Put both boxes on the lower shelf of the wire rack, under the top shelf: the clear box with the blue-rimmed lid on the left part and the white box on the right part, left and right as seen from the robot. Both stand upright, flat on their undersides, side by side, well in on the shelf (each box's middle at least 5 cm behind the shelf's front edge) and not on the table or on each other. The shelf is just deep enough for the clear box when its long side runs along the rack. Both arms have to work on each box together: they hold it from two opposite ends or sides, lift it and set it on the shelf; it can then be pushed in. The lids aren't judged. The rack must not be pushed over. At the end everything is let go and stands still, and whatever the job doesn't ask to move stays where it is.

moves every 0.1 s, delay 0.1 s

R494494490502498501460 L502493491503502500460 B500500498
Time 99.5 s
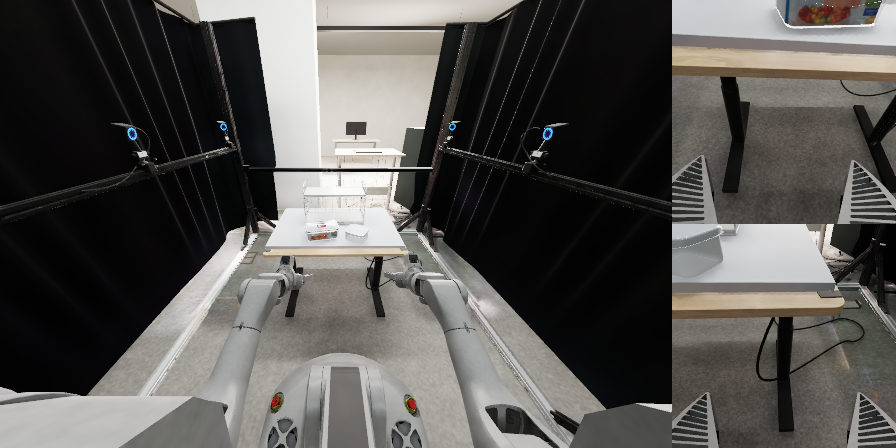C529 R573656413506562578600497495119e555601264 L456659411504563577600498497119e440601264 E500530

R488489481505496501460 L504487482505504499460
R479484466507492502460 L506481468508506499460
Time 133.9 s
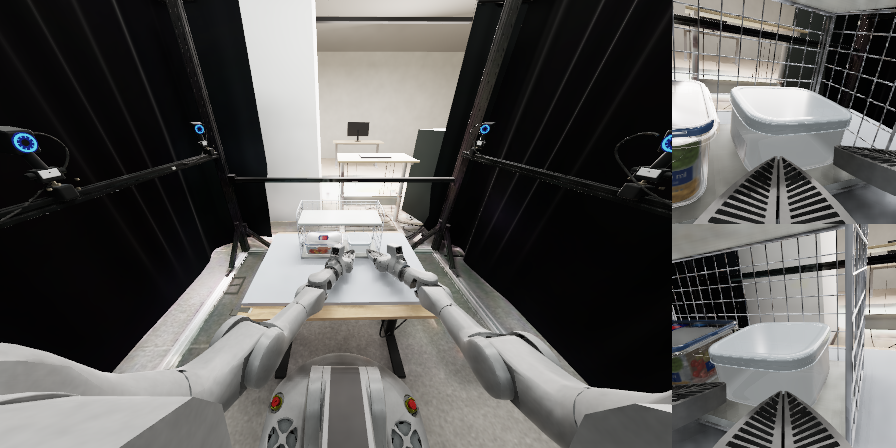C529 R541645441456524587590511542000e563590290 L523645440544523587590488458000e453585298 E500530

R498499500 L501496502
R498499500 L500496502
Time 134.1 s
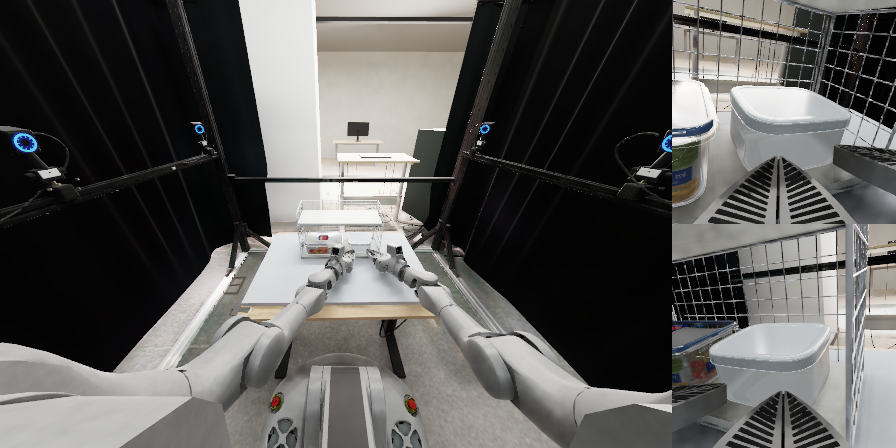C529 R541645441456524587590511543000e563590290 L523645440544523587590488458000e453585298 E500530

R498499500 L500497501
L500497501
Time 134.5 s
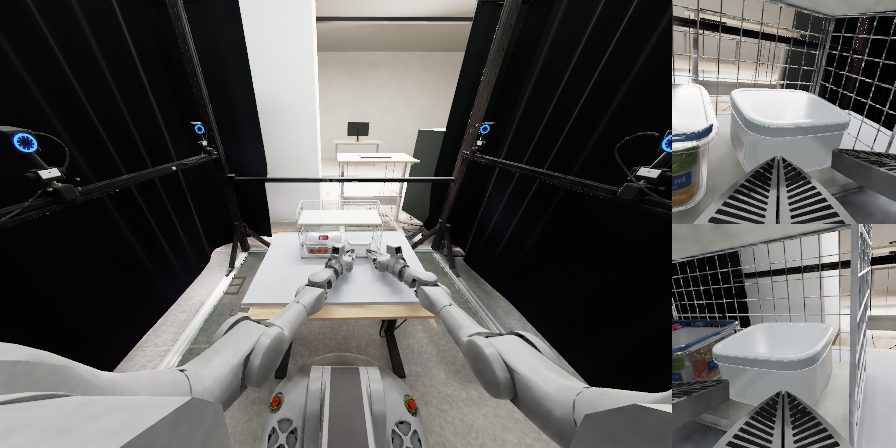C529 R540645441456524587590510543000e563590290 L523644441544523587590488458000e453585298 E500530

hold
hold
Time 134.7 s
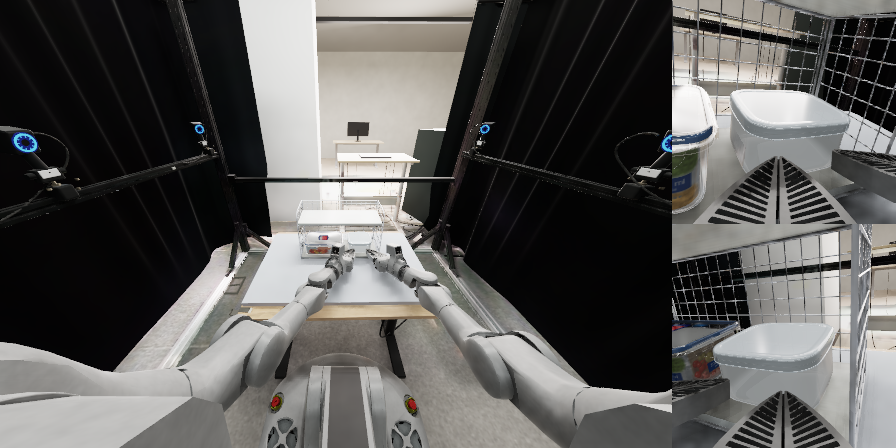C529 R540644441456524587590510543000e563591289 L523644441544523587590488458000e453586298 E500530

hold
R504498489500500500540 L496499489500500500540
R509497478500500500540 L491497478500500500540
R523501462499500500540 L481499461499500501540
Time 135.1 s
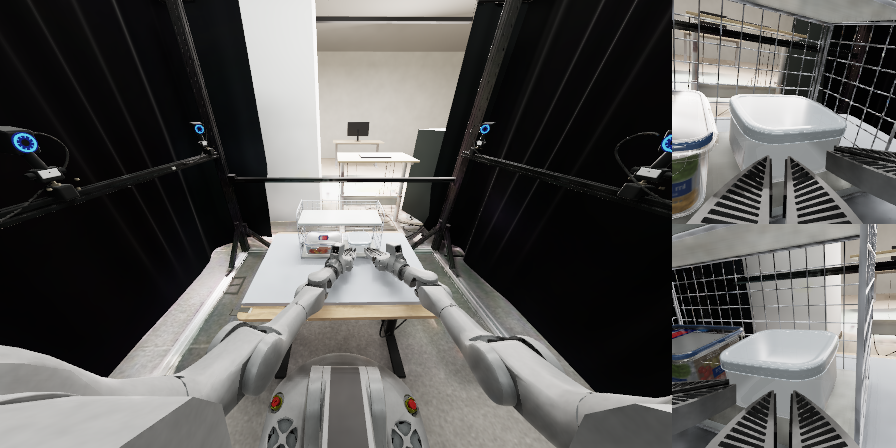C529 R540641438455522586589509544035e565594284 L522641438544522587590488458034e450590291 E500530

R533500453498501500540 L474499451499500501540
R538498450498501500540 L468497448499500501540
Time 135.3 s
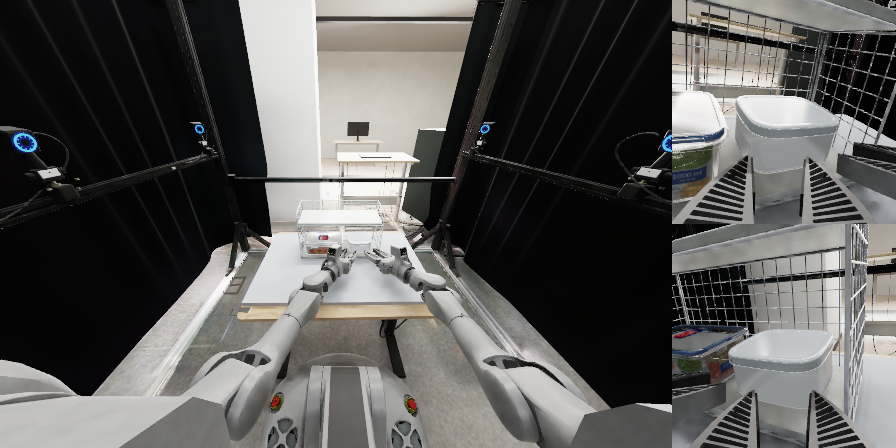C529 R544640432455522587589509544052e567597277 L519640432544522587590488458052e447595283 E500530

R538497451498501500540 L466496449499500501540
R534498459498500500540 L472496457499500501540
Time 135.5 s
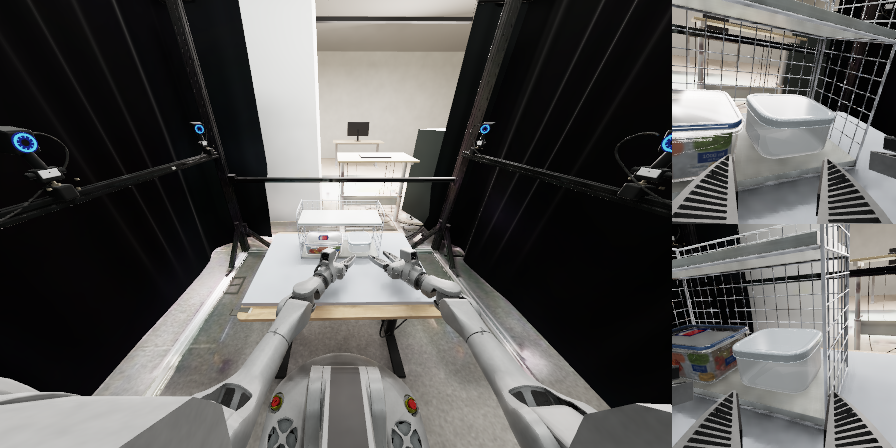C529 R552637421455522587590509544090e573601265 L510637421543522587590488458089e441600269 E500530

R528500465498500500530 L478498464499501501530
R520501475498501500514 L485499474499501500514
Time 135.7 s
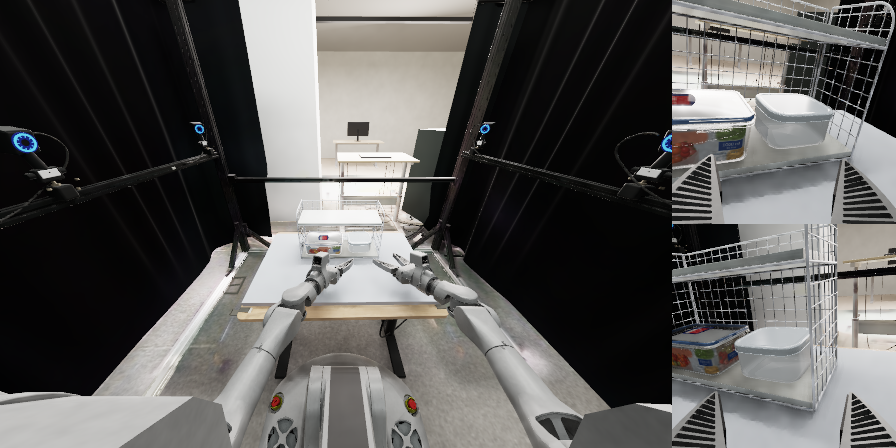C529 R557636415455522586589509544116e576602259 L505636414544522587590488458115e438602261 E500530

R514502482 L490500481
R509503490 L496501490
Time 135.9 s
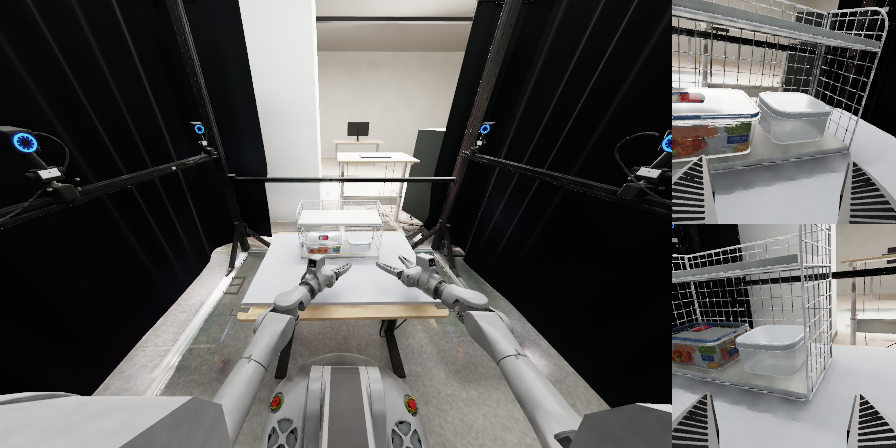C529 R559635411455523586589509544119e577602256 L503636411544522587590488458118e436602257 E500530

R506504495 L499502495
R504503497 L500502498
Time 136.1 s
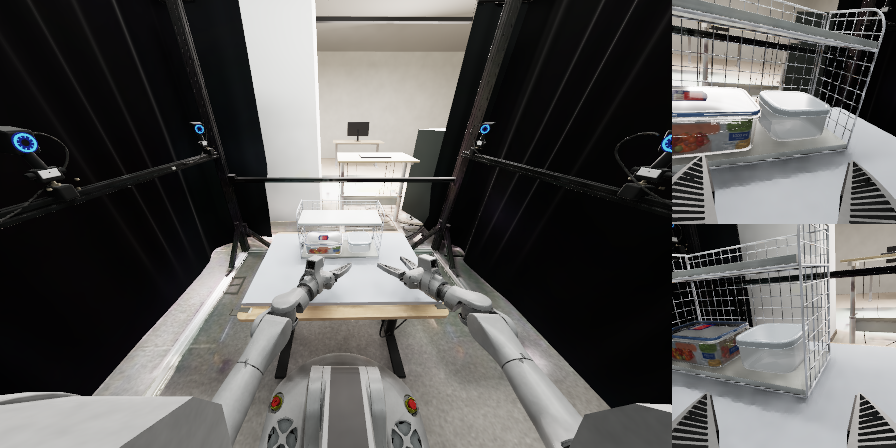C529 R560636411455523586589509544119e578602255 L503636410544523587590488458118e435602256 E500530

R504502498 L500501498
R504502498
R504502498
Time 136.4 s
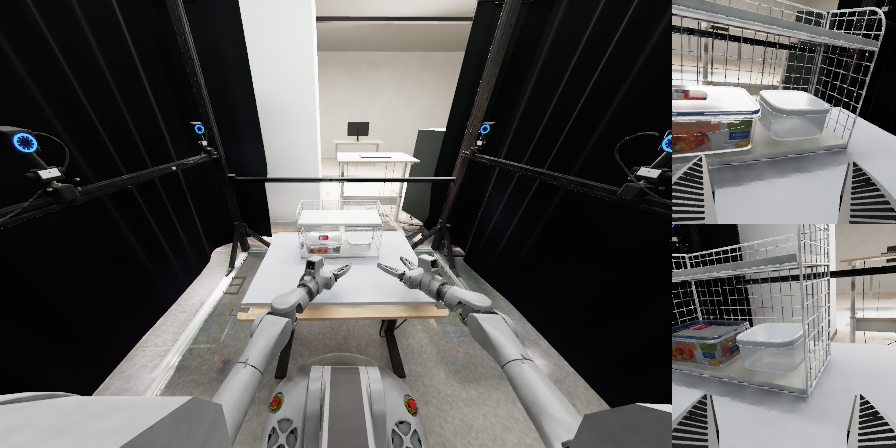C529 R560636411455523586589510544119e578602254 L503636410544523587590488458118e435602256 E500530

R503502499
hold
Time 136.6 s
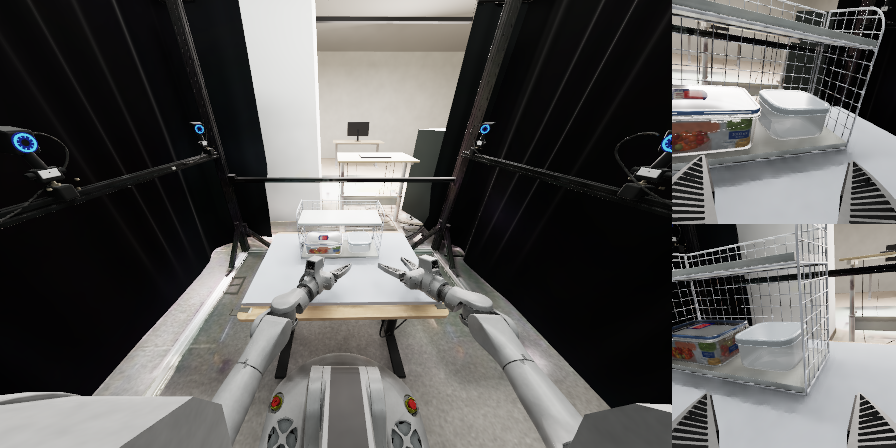C529 R560636410456524586590510543119e578602254 L503636410544523587590488458118e435602256 E500530

hold
hold
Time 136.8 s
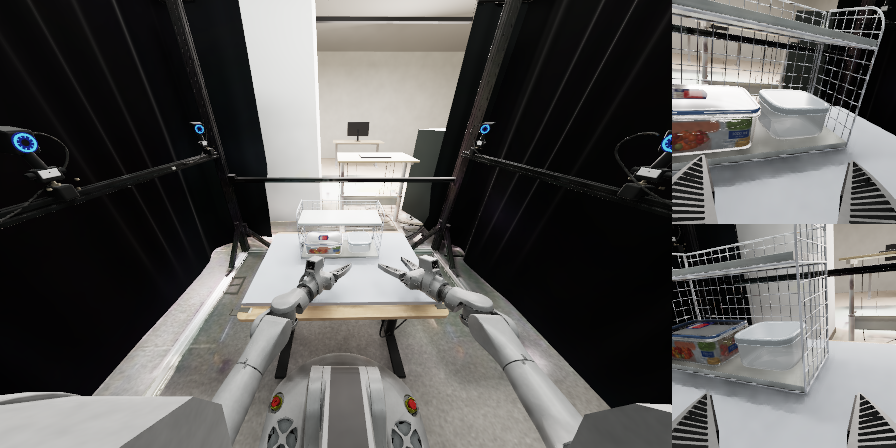C529 R561636410456524587590510543119e578602254 L503636410544523587590488458118e435602256 E500530

hold
hold
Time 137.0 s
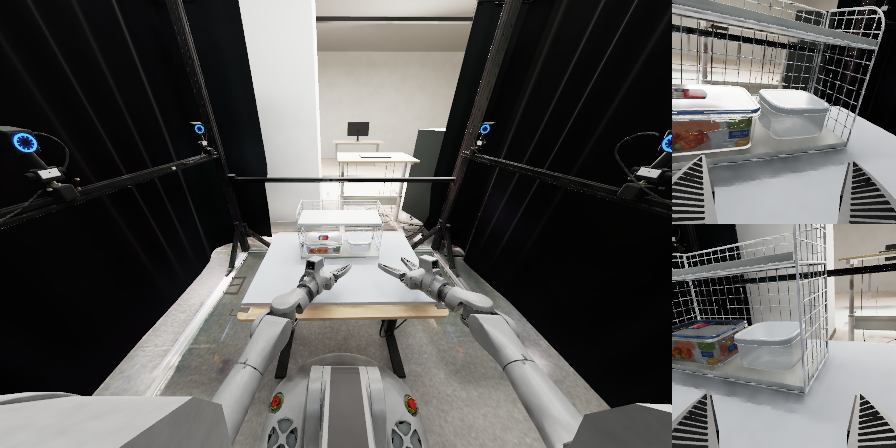C529 R561636410456524587590510543119e578602254 L503636410544523587590488458118e435602256 E500530

hold
hold
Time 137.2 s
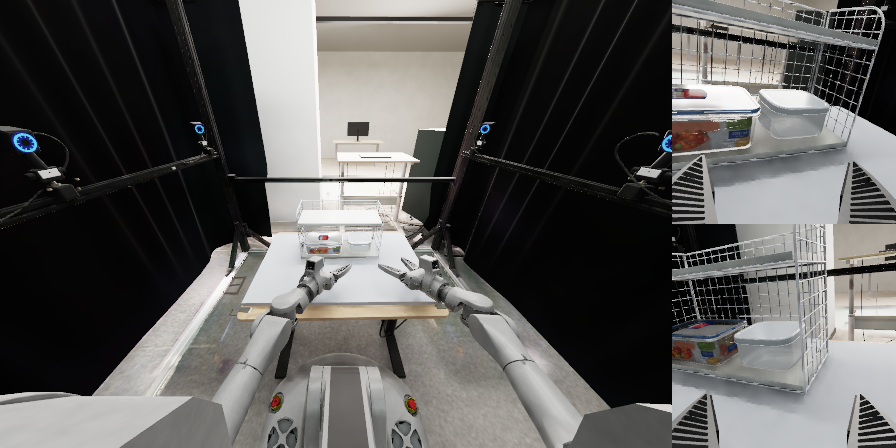C529 R561636410456524587590510543119e578602254 L503636410544523587590488458118e435602256 E500530

hold
hold
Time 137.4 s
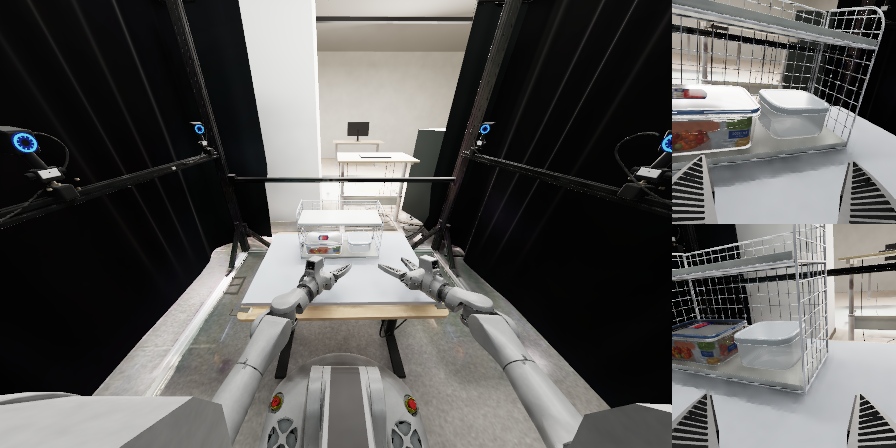C529 R561636410456524586590510543119e578602254 L503636410544523587590488458118e435602256 E500530

hold
hold
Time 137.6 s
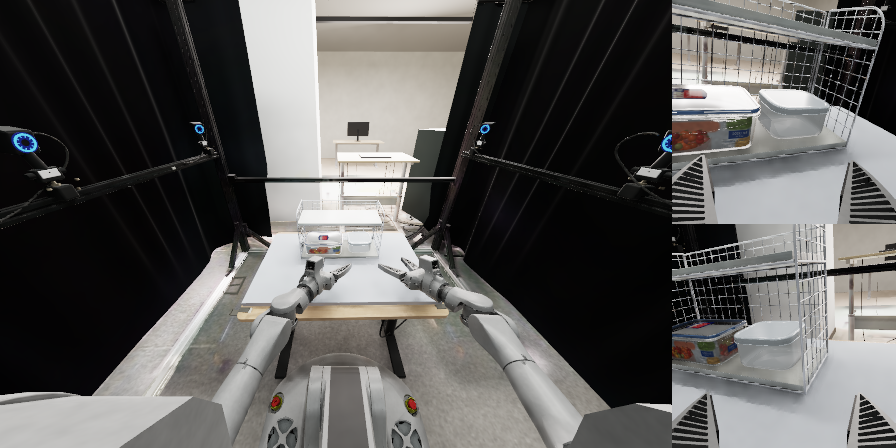C529 R561636410456524586590510543119e578602254 L503636410544523587590488458118e435602256 E500530

hold
hold
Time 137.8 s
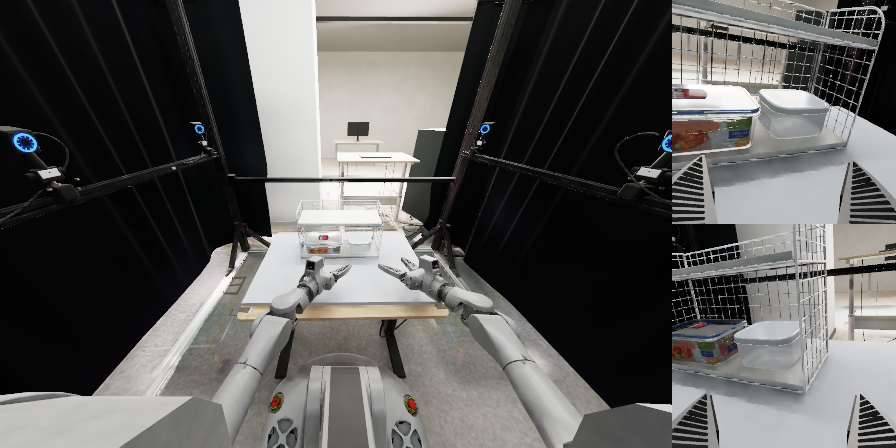C529 R561637410456524586590510543119e578602254 L503636410544523587590488458118e435602256 E500530

done
